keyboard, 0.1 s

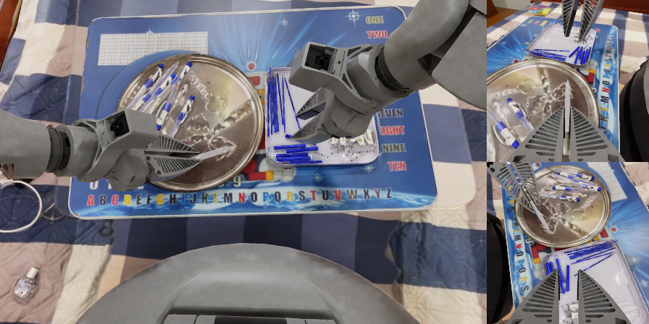R 86 663 274, -33 94 9, 25 0 97, 33. L -104 702 231, 61 76 20, 31 0 -95, 8. Camera 729, -2 95 30, 100 2 0

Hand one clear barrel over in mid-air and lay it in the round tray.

L> x8
